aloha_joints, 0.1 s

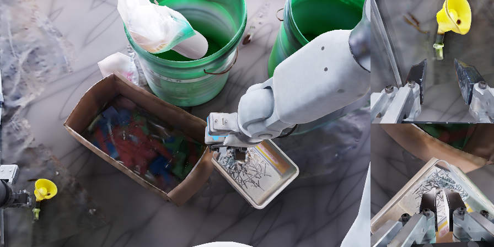R joints 41 62 -132 108 80 -17 1, 329 -195 174, 2 12 -99, 97 -23 -1, 10. L joints -27 -41 125 -93 -123 20 -16, 337 350 103, 0 0 -100, -21 -98 0, 33. Camera 103 -26 1188, 31 -7 -95, -24 -97 0
[-0.478, -0.723, 2.174, -1.615, -2.151, 0.342, -0.279, 0.32, 0.724, 1.077, -2.308, 1.884, 1.400, -0.303, 0.011, 0.10]

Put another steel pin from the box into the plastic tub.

[-0.478, -0.723, 2.174, -1.615, -2.151, 0.342, -0.279, 0.31, 0.757, 1.094, -2.253, 1.877, 1.333, -0.315, -0.066, 0.10]
